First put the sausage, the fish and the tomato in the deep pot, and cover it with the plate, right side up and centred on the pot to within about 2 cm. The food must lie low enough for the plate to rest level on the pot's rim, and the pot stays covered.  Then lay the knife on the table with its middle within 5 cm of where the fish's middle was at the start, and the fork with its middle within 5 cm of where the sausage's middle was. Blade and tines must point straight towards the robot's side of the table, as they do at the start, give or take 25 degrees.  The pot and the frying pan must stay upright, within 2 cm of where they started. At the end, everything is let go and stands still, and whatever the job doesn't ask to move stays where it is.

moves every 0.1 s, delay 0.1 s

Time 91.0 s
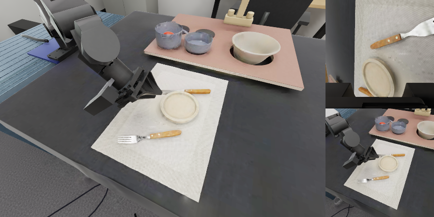C553 R494576318566573481429568516026

R500537500506502507500
R500535500506502506500
R498537502505502507500
R496540504506502507500
R496543504506502507500
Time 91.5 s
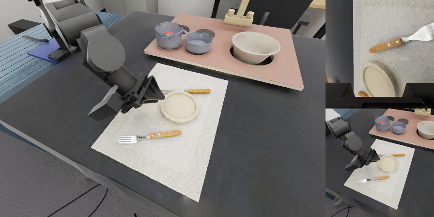C553 R496577317566573481429568517026

R496542504505502507500
R496539504505501507500
R496536503504501506500
R496534504504501506500
R496534504504501506500
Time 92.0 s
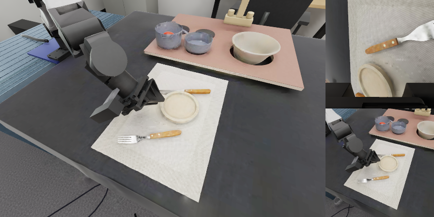C553 R495580317565574481428567518026

R496534504504501506500
R496531504504501505500
R497521504503501504500
R499509503
R500500502
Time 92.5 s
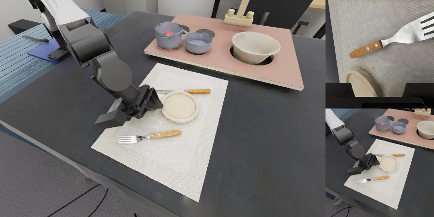C553 R494588317561578483425563521026

R501499502
R500499502
hold
hold
R500498500
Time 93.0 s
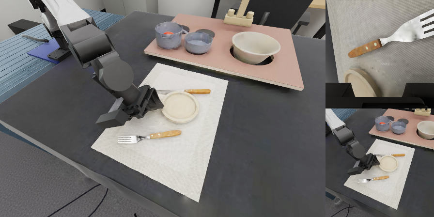C553 R494589318560578483425563522026

R500497500
R500497500
R500497500
R500497500
R503497504500499499500
R506497507500498499500
R507498508
R508497509500497499500
R507497508
R506497507
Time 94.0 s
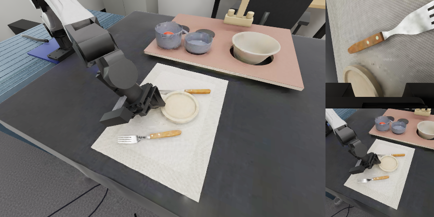C553 R496589320561578484425563520026

R505497506500498499500
R505497506
R504497505
R503497503
R501497502
